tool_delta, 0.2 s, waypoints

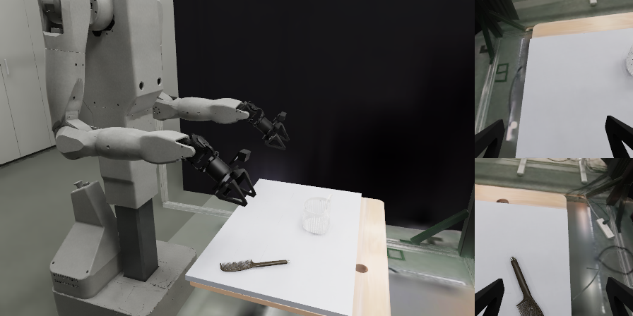R 30 455 911, 74 59 -33, -32 -12 -94, 89. L 207 466 1467, 76 63 -16, -32 16 -93, 90. Base. Camera 715, 0 34 94, 100 0 0

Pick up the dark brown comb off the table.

R500500500 L500500500500500500499 B510500500
